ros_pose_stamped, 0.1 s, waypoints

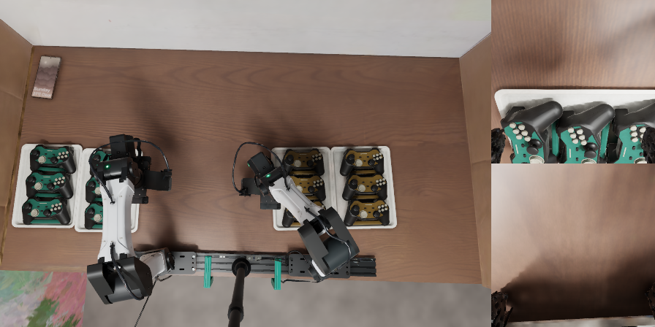R 248 -86 13, -1 -2 -100, 100 2 -1, 91. L 252 313 145, 2 8 -100, -100 1 -1, 92. Camera 142 8 1147, 17 -1 -99, 2 -100 1
right_pose: {position: {x: 0.2480, y: -0.0864, z: 0.0128}, orientation: {x: 0.701, y: 0.713, z: -0.009, w: 0.003}}
right_gripper: {position: 0.0907}
left_pose: {position: {x: 0.2517, y: 0.3133, z: 0.1452}, orientation: {x: -0.704, y: 0.710, z: 0.021, w: 0.032}}
left_gripper: {position: 0.0918}

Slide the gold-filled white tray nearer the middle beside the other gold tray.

right_pose: {position: {x: 0.2486, y: -0.1278, z: 0.0128}, orientation: {x: 0.687, y: 0.727, z: 0.001, w: -0.001}}
right_gripper: {position: 0.0918}
left_pose: {position: {x: 0.2508, y: 0.3136, z: 0.1446}, orientation: {x: -0.704, y: 0.710, z: 0.025, w: 0.029}}
